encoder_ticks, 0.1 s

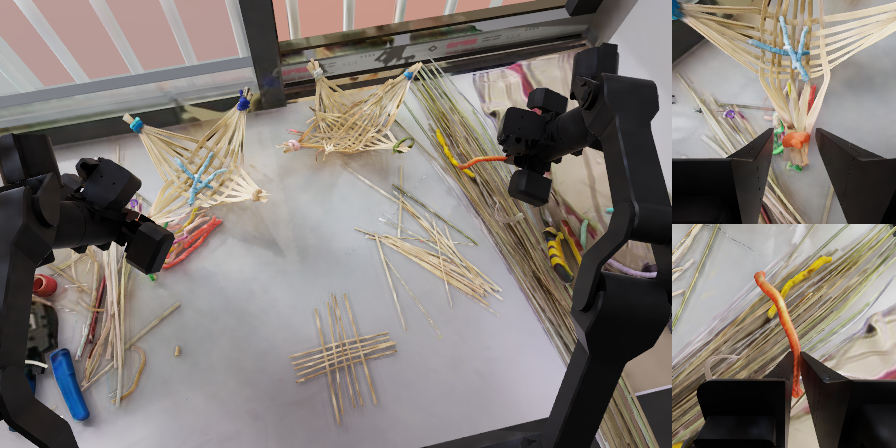R joints -23 138 127 -68 -18 -85, 493 -388 67, 30 21 -93, 86 -47 17, 4. L joints 7 119 104 -55 21 46, 482 224 114, 35 -32 -88, -68 -73 -1, 35. Camera 149 -4 753, 39 -8 -92, -21 -98 0
1781,3618,3496,1278,1846,1086,4,2122,3405,3235,1419,2283,2569,35

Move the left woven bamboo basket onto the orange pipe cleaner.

1781,3618,3496,1278,1846,1086,0,2121,3400,3224,1425,2283,2570,0
